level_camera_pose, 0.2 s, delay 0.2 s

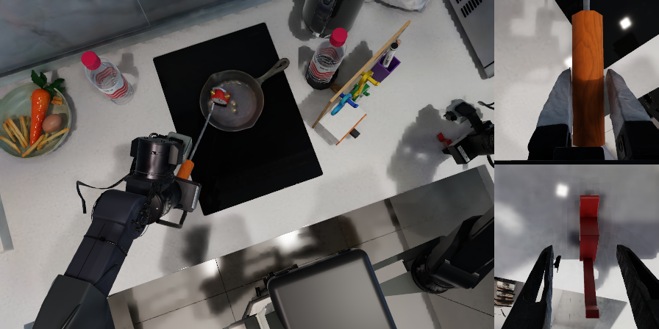R 506 873 185, -8 99 12, 83 0 56, 44. L -133 726 80, 8 96 26, 96 -1 -28, 22. Camera 906, 0 99 16, 100 0 0
R627718296492599512583500556044 L467681270508596526596499472022

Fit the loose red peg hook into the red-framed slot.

R626721296491599511583501555043 L467681270508596526596499472000
